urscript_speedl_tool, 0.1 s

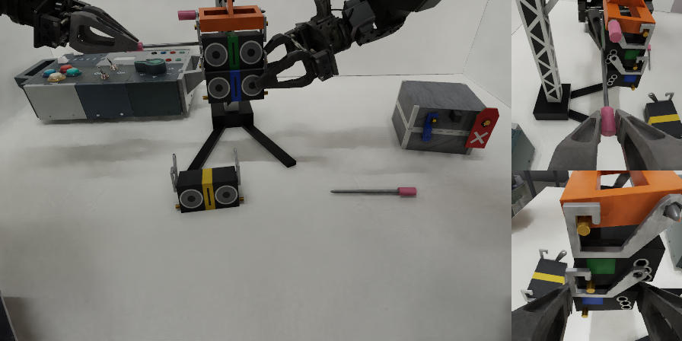R 2 172 465, -91 36 -19, -20 2 98, 54. L -188 124 471, 91 39 14, 15 2 -99, 11. Camera 315, -1 61 79, 100 2 0

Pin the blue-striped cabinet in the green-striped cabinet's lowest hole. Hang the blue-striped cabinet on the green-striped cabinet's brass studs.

speedl(in_tool([0.003, 0.001, -0.003, 0.00, 0.00, 0.00]), a=5) # right
rq_move(207) # right
speedl(in_tool([0.000, 0.000, 0.000, 0.00, 0.00, 0.00]), a=5) # left
rq_move(255) # left
